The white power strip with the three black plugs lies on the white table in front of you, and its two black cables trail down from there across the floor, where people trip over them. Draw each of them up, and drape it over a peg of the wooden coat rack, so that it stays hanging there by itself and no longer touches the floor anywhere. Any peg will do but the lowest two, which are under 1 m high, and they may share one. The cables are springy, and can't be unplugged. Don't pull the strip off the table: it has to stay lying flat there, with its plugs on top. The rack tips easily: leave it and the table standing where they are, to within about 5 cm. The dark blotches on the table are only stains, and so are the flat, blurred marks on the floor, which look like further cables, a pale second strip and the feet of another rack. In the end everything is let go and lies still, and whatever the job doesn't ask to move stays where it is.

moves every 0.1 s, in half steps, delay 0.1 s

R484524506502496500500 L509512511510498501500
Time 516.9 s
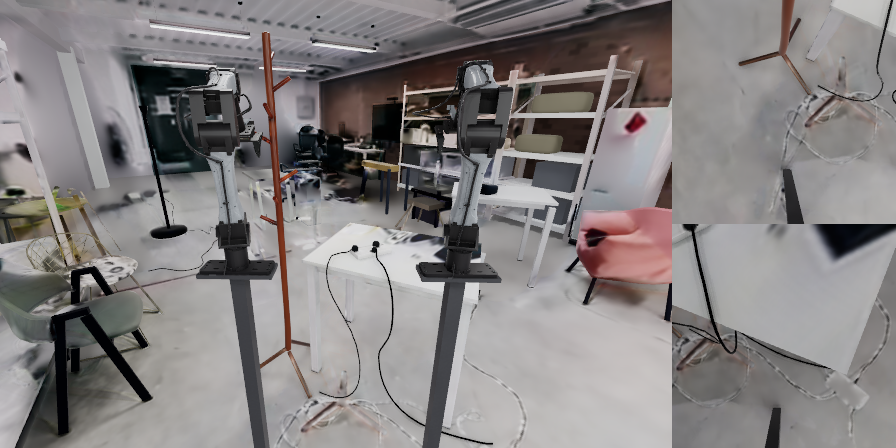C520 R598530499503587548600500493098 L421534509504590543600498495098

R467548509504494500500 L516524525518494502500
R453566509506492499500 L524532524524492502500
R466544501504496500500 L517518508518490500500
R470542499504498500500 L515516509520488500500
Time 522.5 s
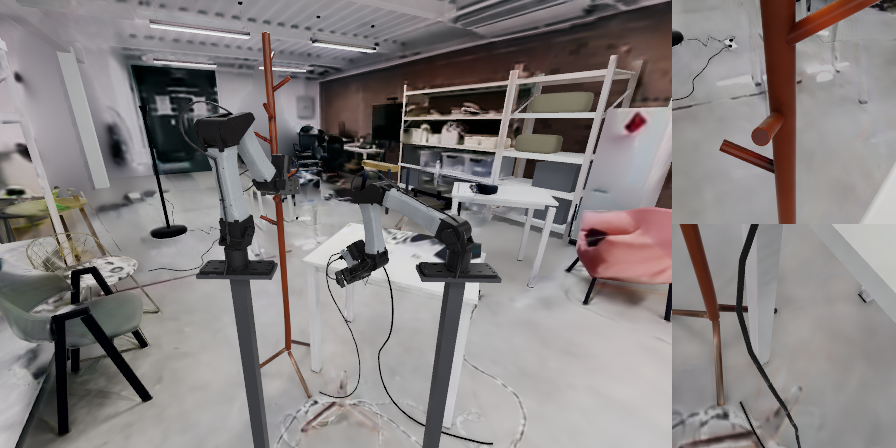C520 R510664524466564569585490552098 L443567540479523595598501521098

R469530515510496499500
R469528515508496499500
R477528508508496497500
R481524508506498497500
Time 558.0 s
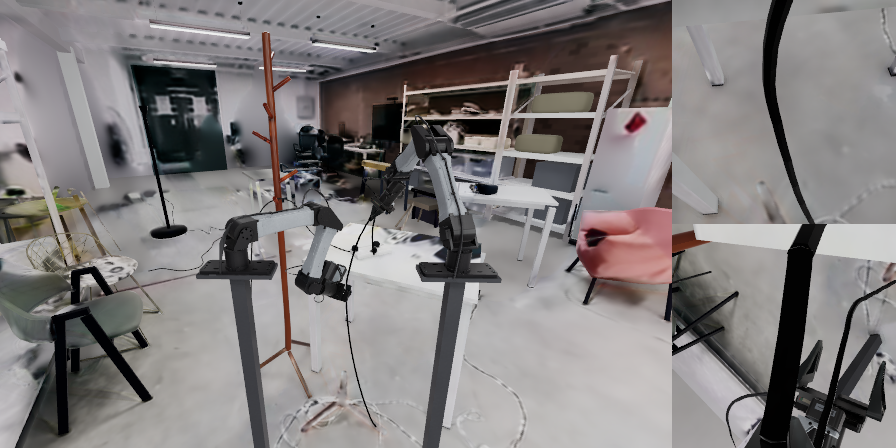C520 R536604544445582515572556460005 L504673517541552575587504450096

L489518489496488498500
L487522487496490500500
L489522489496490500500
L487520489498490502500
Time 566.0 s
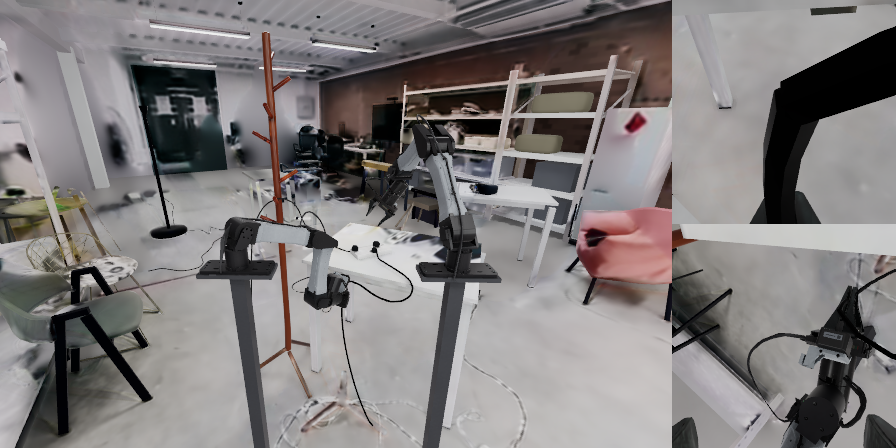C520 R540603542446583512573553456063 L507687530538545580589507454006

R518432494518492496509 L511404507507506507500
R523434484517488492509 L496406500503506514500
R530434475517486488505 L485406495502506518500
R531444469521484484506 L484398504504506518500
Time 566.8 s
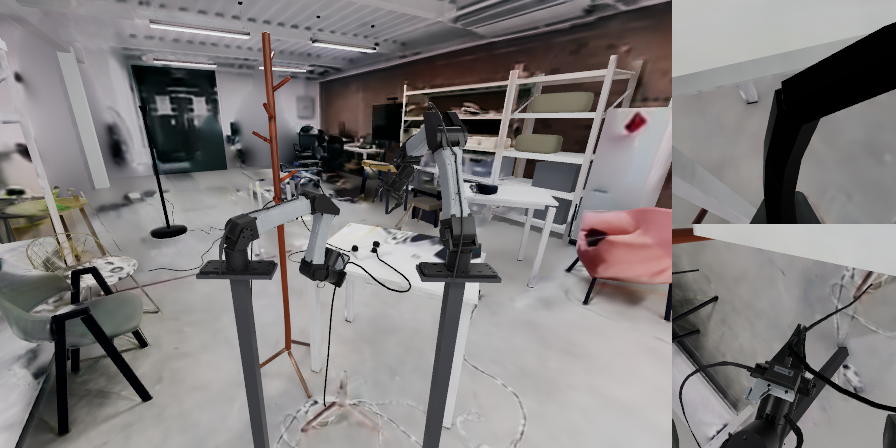C520 R547589538452586519581552472077 L504661529535551579584521449006

R520488456514482479505 L469430515498508520500
R521482450518478476500 L462414518498508522500
R514482460514482481500 L480420522503508512500
R516482462516482480506 L482420522503508512500
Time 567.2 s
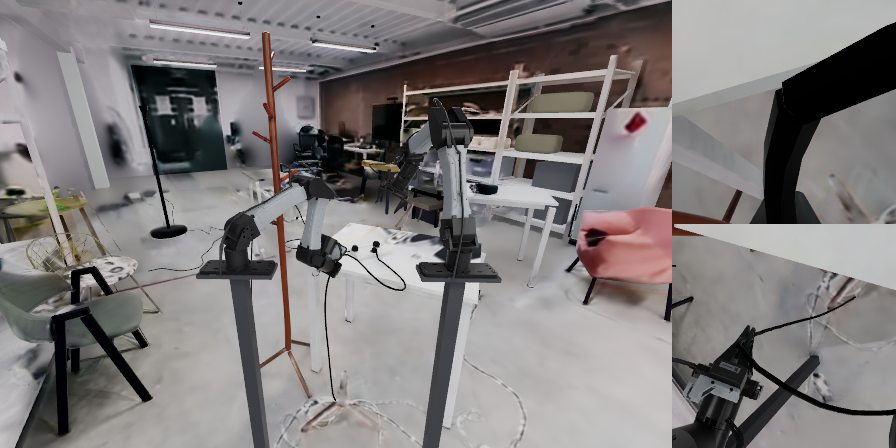C520 R551586533459588522587545482081 L498650531530555578580530448006

R518488456516480478506 L471428511498510518500
R519486450518478476500 L461416512498510520500
R512486463516482480500 L478424518503508512500
R510486463516480480506 L478422518503510512500
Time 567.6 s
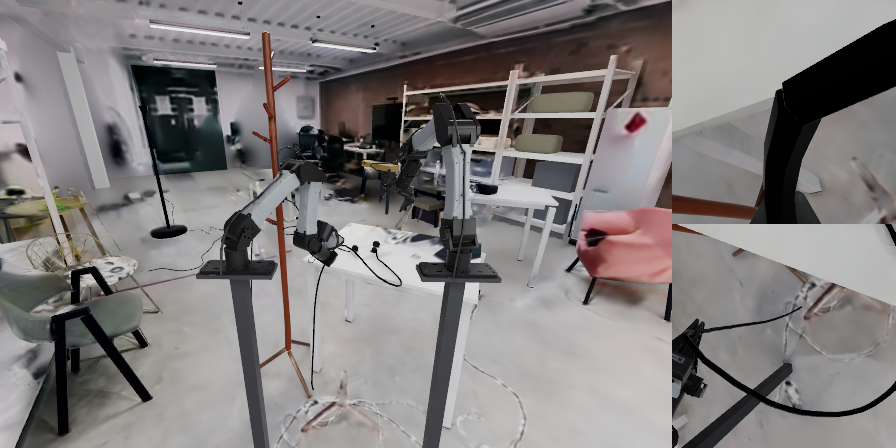C520 R554584528464590525591540490087 L493641533526560576575537446006

R510488457516478478506 L469428509498510518500
R513488450518476476500 L459416512498510520500
R508488463516480480500 L475424516503508512500
R509490467514482481506 L477424516503510512500
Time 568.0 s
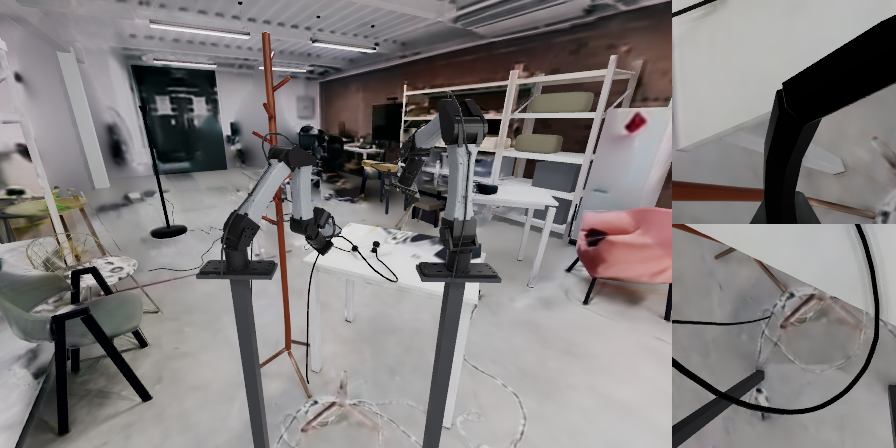C520 R556581523470591530595531502092 L488628535521563575569545443006

R509494465512482481506 L467432507498510518500
R510494461512482481500 L457418510498510520500
R507494469511484485500 L471426515503508512500
R503496474509486487500 L473426513503510512500
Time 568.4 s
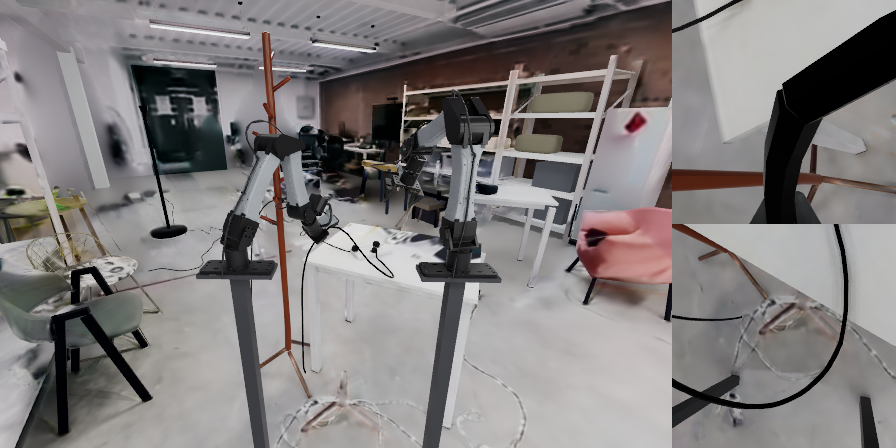C520 R558579520474591533597524509097 L483618537516566573562551440006

R502502476507488489500 L467432507498510516500
R499502474505490489500 L461416514500510518500
R498502478505492491500 L476420522505508510500
R496502480503492494500 L481414528507508509500
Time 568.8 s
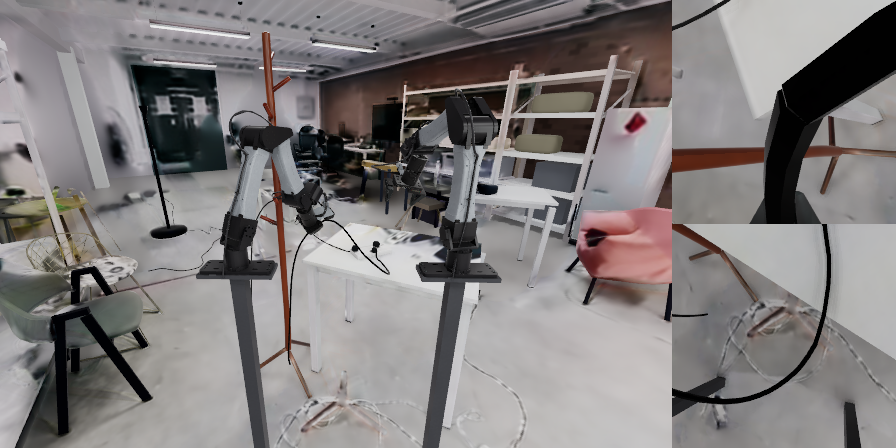C520 R559579519476591534597521512097 L476612536511571569555554436006

R496504482501494494500 L477412528505510514500
R496504482502494496500 L467400531506510516500
R496504482502494496500 L481410534511508509500
R494504482502494496500 L477412534511508509500
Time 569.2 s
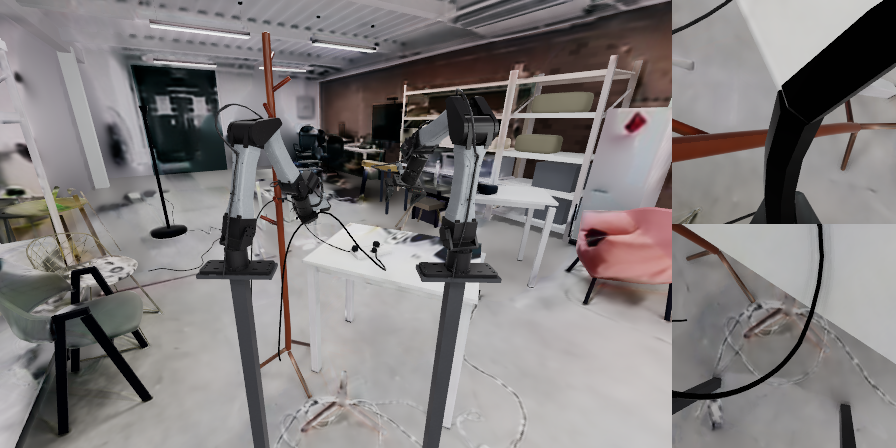C520 R559579518477591535597520513097 L471602538506574568547557433006

R495502486 L465418532505508514500
R497502492 L453412535504508516500
L450402545508508515500
L448406547510510515500
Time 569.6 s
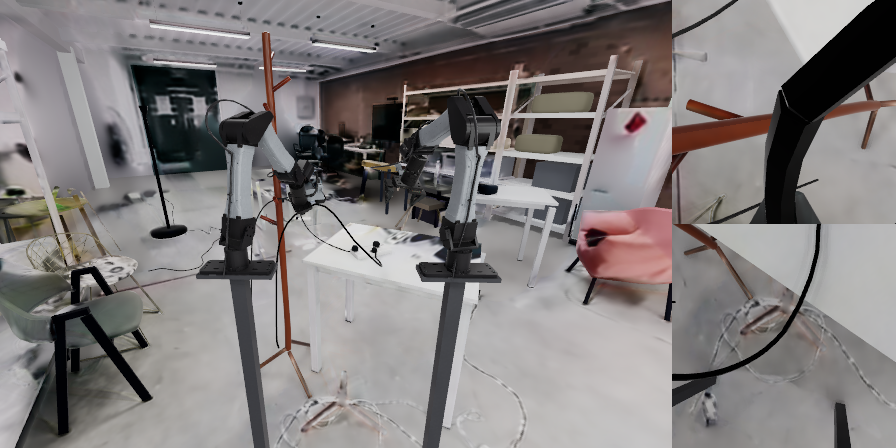C520 R559579516477591535597518516097 L465594541501575566540560431006

L446416545508510515500
L442426546505510514500
L441432550505510514500
L447436549507510509500
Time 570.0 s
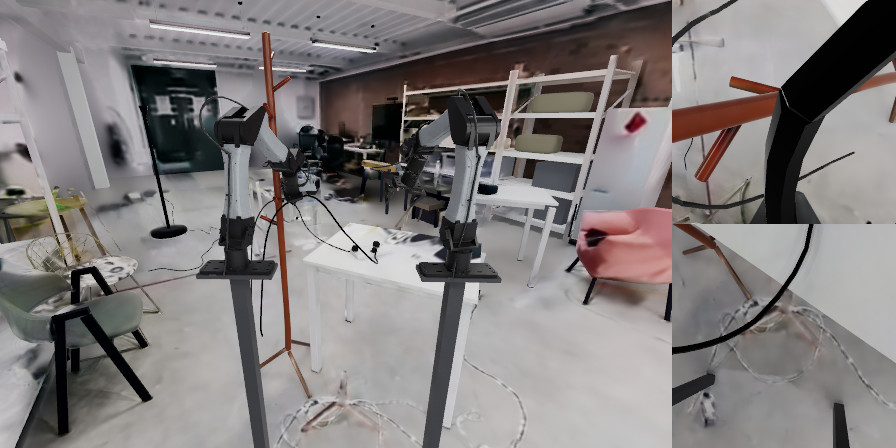C520 R559579516477591535597518516097 L453584548494575566531564430006

L445446552505510508500
L441460552503510508500
L451472549501510506500
L451492551498510504500
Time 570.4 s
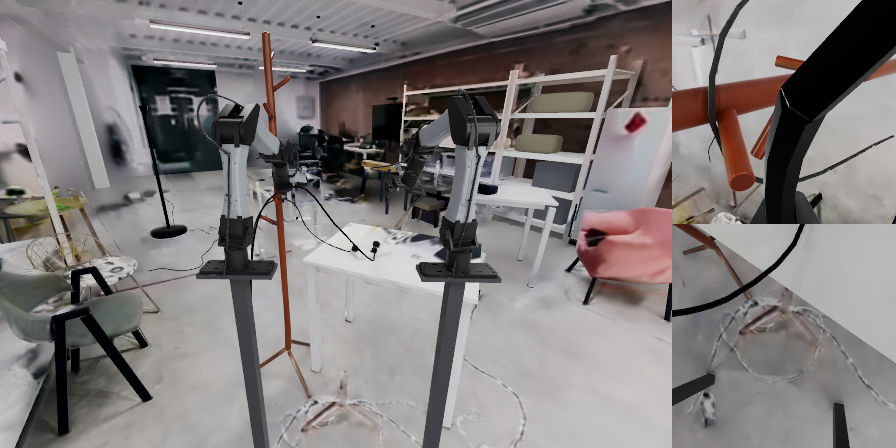C520 R559579516477591535597518516097 L444577555491573568528568432006

L449502553496510500500
L458502544498508498500
L456504547500508498500
L455506553500508496500
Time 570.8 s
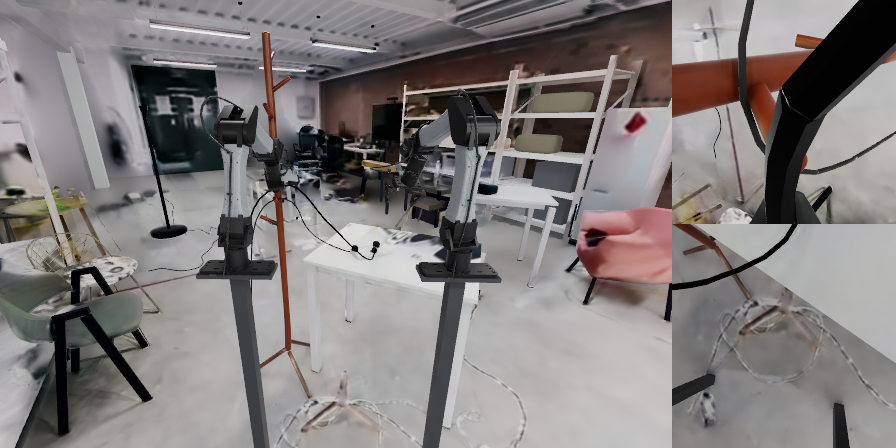C520 R559579516477591535597518516097 L435577562491573567525567430006

L464506546500506496500
L464512544500506496500
L465518548502506496500
L461528554502506496500
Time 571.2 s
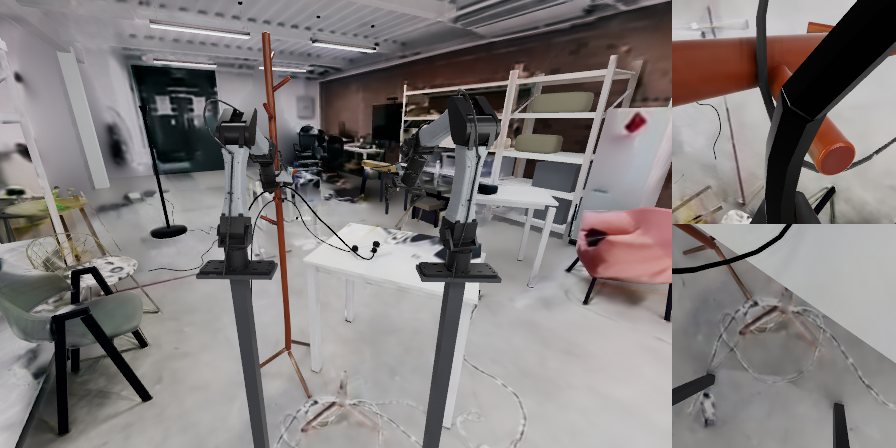C520 R559579516477591535597518516097 L429580568491574567525567430006

L461536548
L477526534502506496500
L487524529502506496500
L491520529504506496500
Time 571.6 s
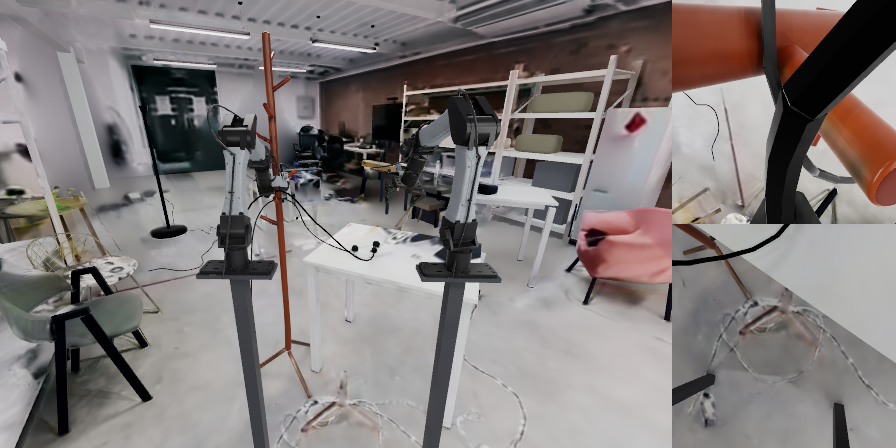C520 R559579516477591535597518516097 L423586574491574566524566429006

L489522527502504496500
L488520521
L488516519
L490510521
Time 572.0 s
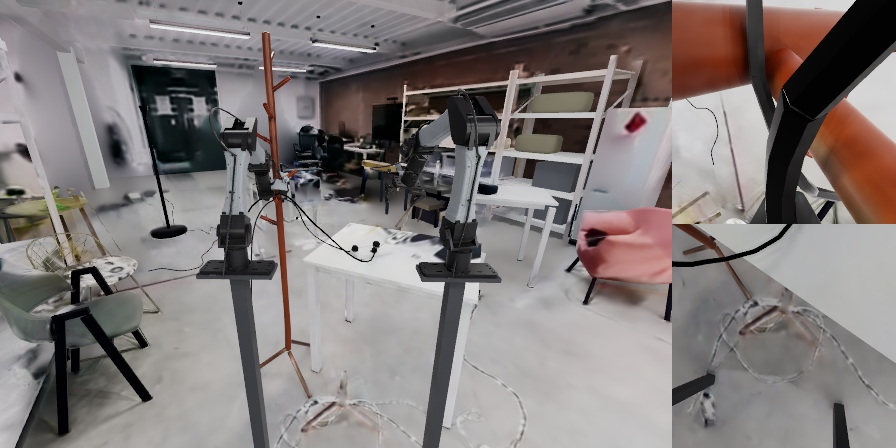C520 R559579516477591535597518516097 L422590576492575566524566429006

L490510519504502496500
L490512519
L491510515
L491512515
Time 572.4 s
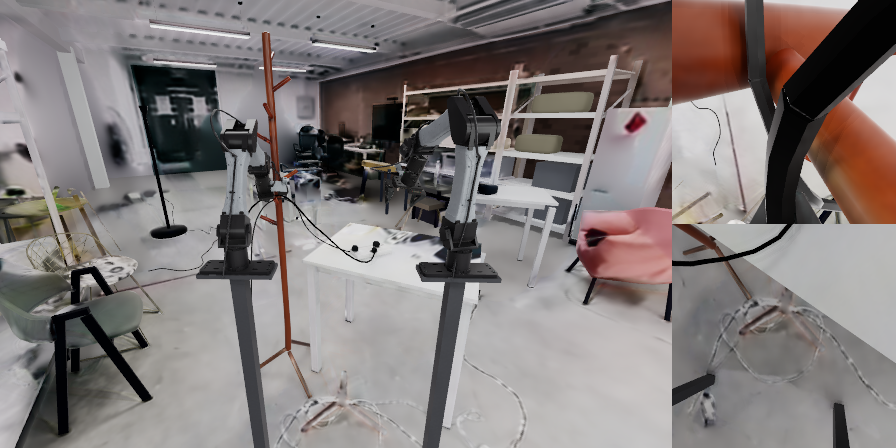C520 R559579516477591535597518516097 L422592578492574567524567429006

L494512517
L495510515
L497508512
L499506510500504496500
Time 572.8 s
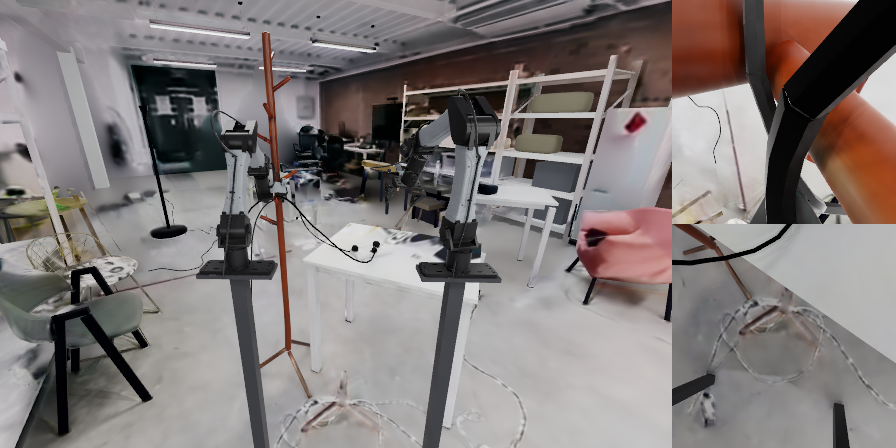C520 R559579516477591535597518516097 L421593578491574567524567430006

L499504510502504496500
L499504510502504496500
L499504510501504494500
L501502508
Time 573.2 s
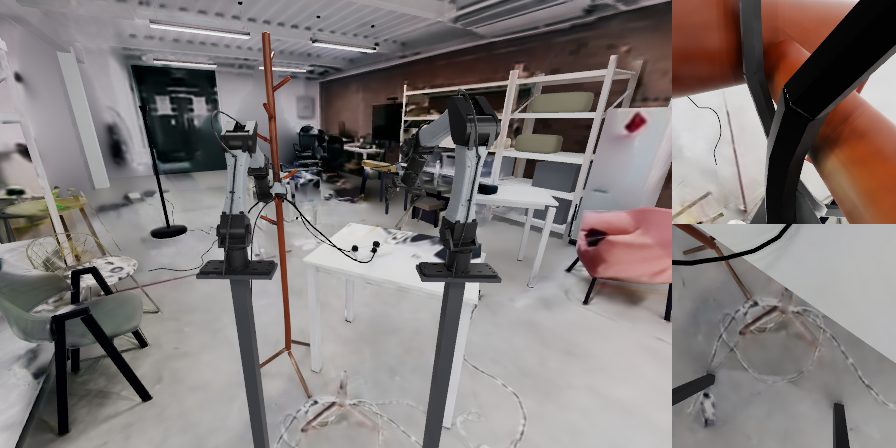C520 R559579516477591535597518516097 L420593579492574567524567429006

L503500506
L502498504
hold
hold
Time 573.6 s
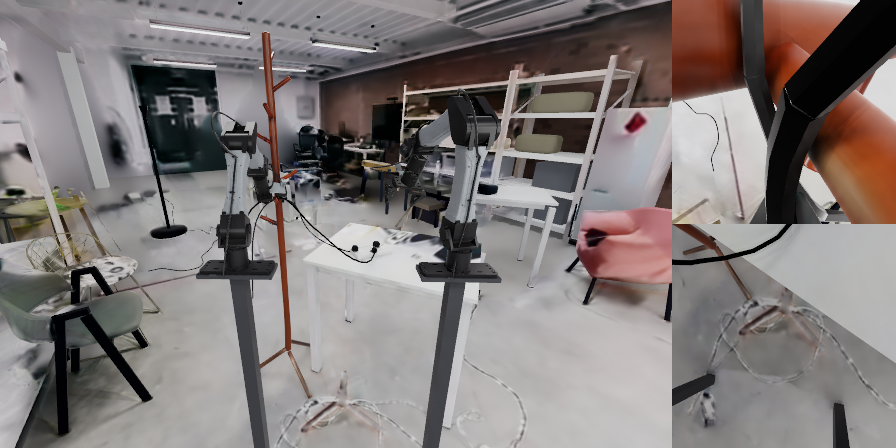C520 R559579516477591535597518516097 L420594580494574567524566429006

hold
hold
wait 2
L500498500500500500514
L500498500500500500510
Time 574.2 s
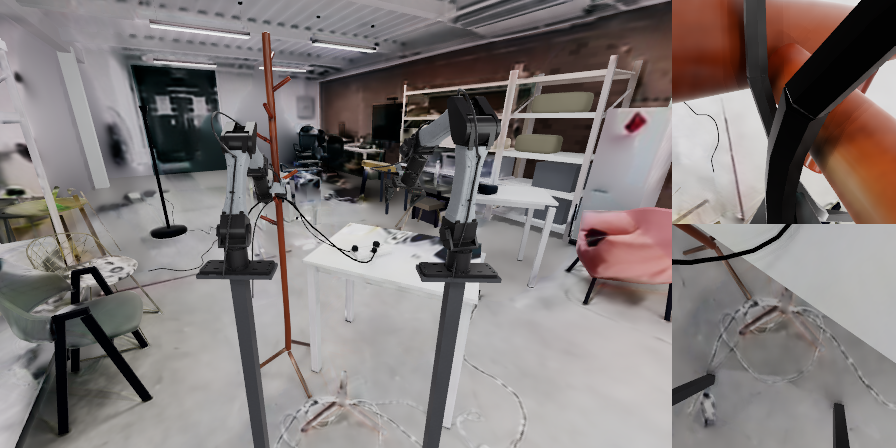C520 R559579516477591535597518516097 L420594580494573568524567430011

L502502498498500500505
L502506496
L500506496
L500504496
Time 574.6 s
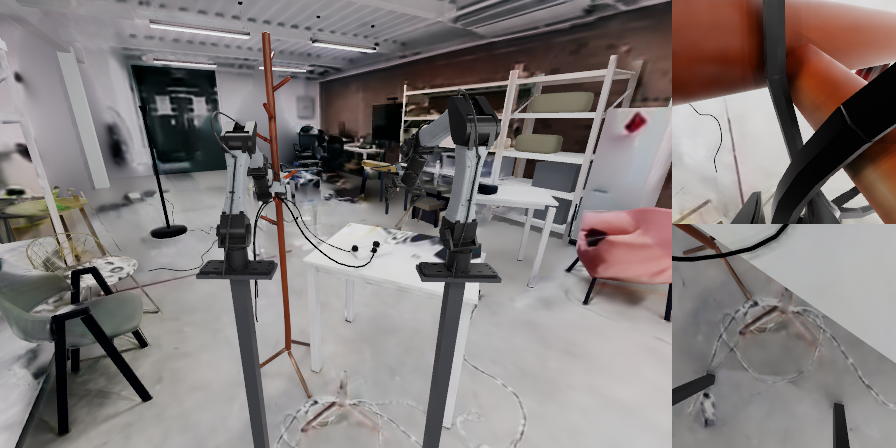C520 R559579516477591535597518516097 L420593580494573568524567430017

L501500492498500500515
L501496488498498500515
L499480472498498500519
L500464456498498502512
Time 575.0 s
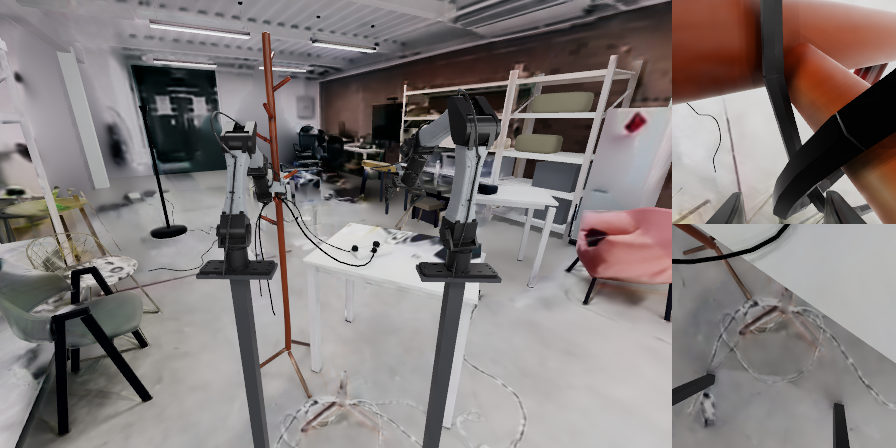C520 R559579516477591535597518516097 L420593580494574567525566429034

L502438436500498502517
L502414423502498502512
L511398412504498502525
L521398404502498502520
